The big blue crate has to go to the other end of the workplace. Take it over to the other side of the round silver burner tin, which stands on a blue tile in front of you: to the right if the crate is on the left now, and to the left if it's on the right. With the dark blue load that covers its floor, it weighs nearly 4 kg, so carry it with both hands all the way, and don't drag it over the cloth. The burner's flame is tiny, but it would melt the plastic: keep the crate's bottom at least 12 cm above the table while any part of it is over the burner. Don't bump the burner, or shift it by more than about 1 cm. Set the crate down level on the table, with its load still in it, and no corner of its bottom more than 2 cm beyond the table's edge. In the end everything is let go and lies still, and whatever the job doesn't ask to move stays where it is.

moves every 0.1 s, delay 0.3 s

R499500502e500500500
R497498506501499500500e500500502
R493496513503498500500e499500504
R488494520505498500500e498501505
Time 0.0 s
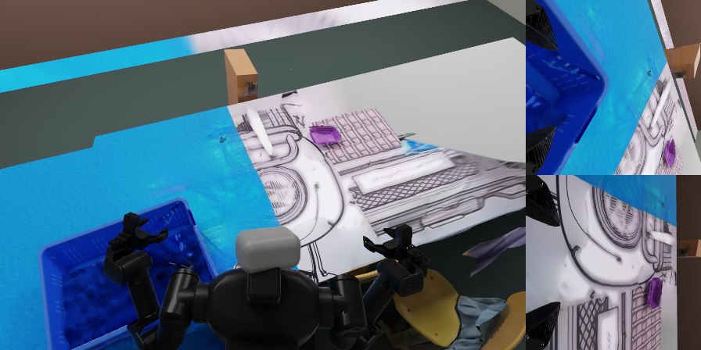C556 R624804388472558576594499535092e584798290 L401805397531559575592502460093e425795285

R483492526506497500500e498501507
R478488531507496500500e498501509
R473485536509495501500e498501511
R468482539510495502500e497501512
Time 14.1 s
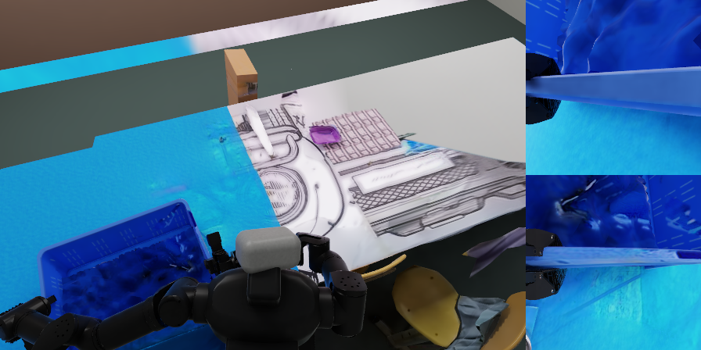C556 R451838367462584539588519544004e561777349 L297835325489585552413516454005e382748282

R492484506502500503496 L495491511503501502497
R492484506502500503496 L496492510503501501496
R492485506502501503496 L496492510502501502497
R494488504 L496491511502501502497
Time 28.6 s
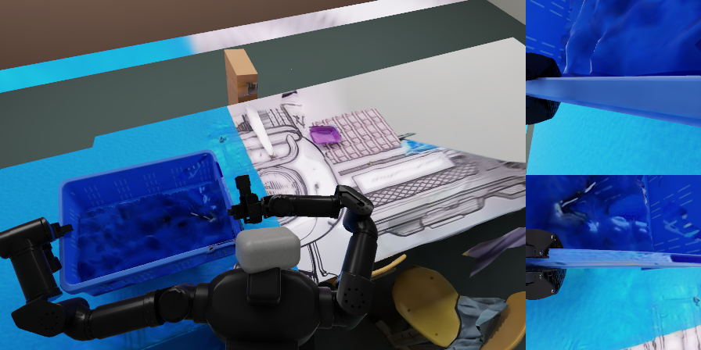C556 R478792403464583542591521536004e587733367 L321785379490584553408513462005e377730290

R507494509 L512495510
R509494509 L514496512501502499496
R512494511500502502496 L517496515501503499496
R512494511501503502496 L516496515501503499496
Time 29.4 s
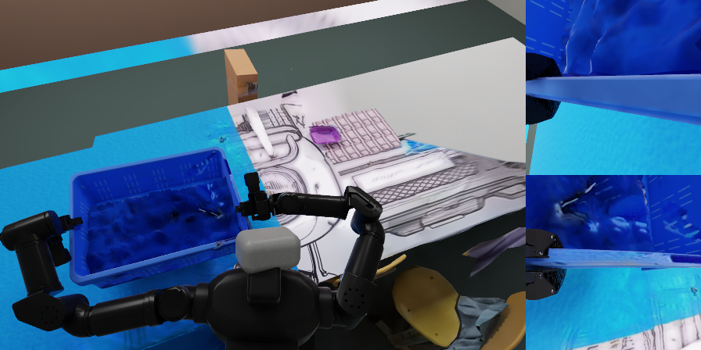C556 R485792407464583543592522534004e593732365 L328784386491584553407512465005e377728293

R512494511 L517495514502503499496e500494502
R512494511500502502496 L517495514501503499496
R512494511500503502496 L517495515501503499496
R512493511500503502496 L517495515
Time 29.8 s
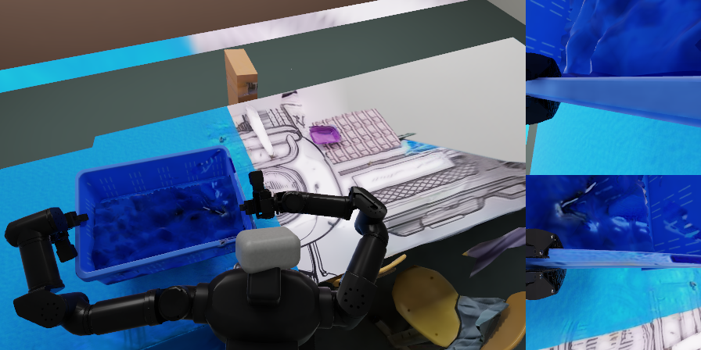C556 R490792409465583544592521533004e596732363 L332785390492584553407513466006e377727294

R508493509 L513496509
R507494508 L512495509
R509494509 L514495512
R513493511 L518495514502503499496
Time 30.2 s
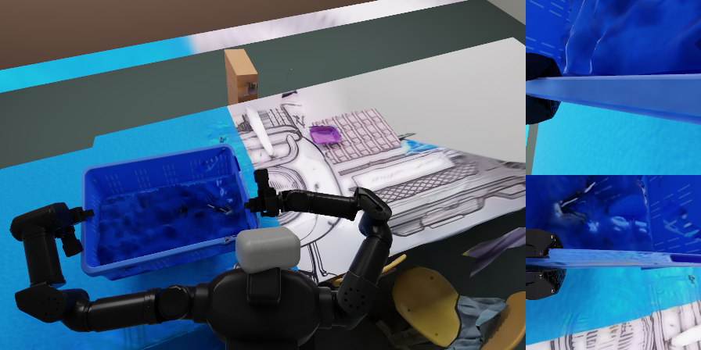C556 R494792411466583544593521531004e599731362 L336785395493585553406512467005e377726296

R513493512501502502496 L518494515502503499496
R508493510501503502496 L513494511502502499496
R508493509 L513494510502502499496
R510494508 L515495511
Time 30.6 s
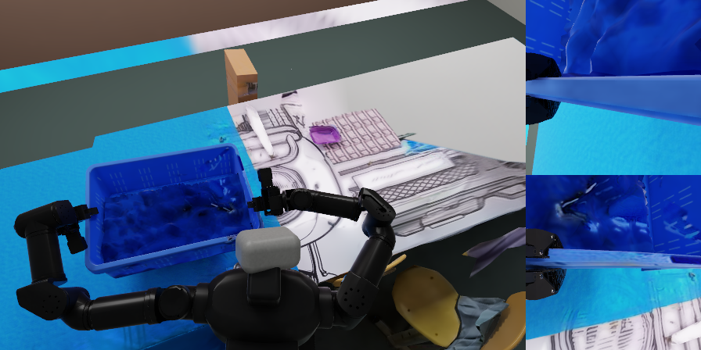C556 R498792412466583544593522531004e602731361 L339785398493585553406512468006e377726298

R513495509 L518495514502502499496
R513494510500502502496 L518494515502503499496
R508493509 L513494510502502499496
R508493509 L513494510502502498496
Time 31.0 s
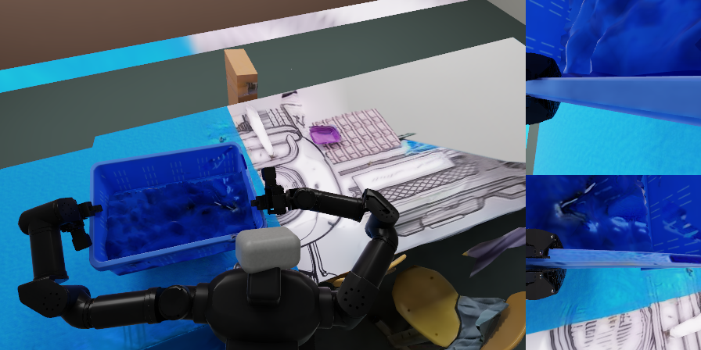C556 R501792414466583545593522530004e604731360 L343785401493585553406512469006e377726299

R510493509500502502496 L515494511502502498496
R514493511500503501496 L518494513502502498496
R514493511500503501496 L519494514502502499496
R514493511500502502496 L519494513
